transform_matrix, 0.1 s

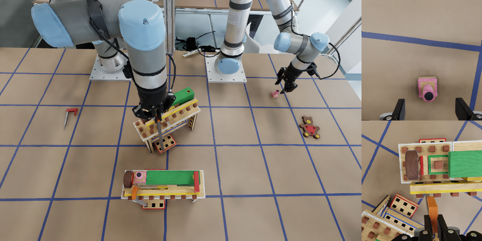R 587 -28 334, 3 1 -100, -51 86 -1, 11. L 224 644 73, 0 1 -100, 99 14 0, 66. Camera 869 24 809, -50 5 -87, 2 100 4
right matrix: -0.857 -0.514 0.028 0.587 -0.514 0.858 0.009 -0.028 -0.029 -0.007 -1.000 0.334; gripper: 0.011
left matrix: -0.136 0.991 -0.004 0.224 0.991 0.136 0.006 0.644 0.006 -0.003 -1.000 0.073; gripper: 0.066

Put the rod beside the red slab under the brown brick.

right matrix: -0.856 -0.516 0.028 0.584 -0.516 0.857 0.008 -0.031 -0.028 -0.007 -1.000 0.330; gripper: 0.000
left gripper: 0.065
